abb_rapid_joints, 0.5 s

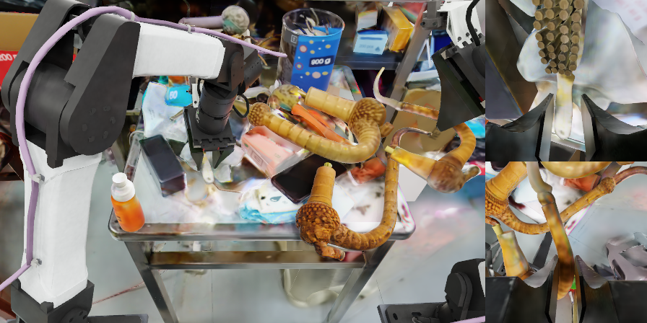R joints -3 71 81 -78 -16 -34, 229 -273 230, 38 26 -89, 56 -83 -1, 17. L joints -35 117 88 -57 -18 -47, 325 98 37, 23 21 -95, 24 -96 -16, 30. Camera -148 60 556, 67 -5 -74, -5 -100 3
T_ROB_R: MoveAbsJ [-3.3,70.8,81.0,-78.1,-16.4,-33.9], vmax, fine, tool0;
T_ROB_R: g_MoveTo 16.9;
T_ROB_L: MoveAbsJ [-34.7,116.8,87.8,-56.8,-17.7,-46.7], vmax, fine, tool0;
T_ROB_L: g_MoveTo 29.7;

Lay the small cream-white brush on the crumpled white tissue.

T_ROB_R: g_MoveTo 0.2;
T_ROB_L: MoveAbsJ [-37.0,111.8,91.9,-63.7,-17.6,-46.1], vmax, fine, tool0;
T_ROB_L: g_MoveTo 30.3;
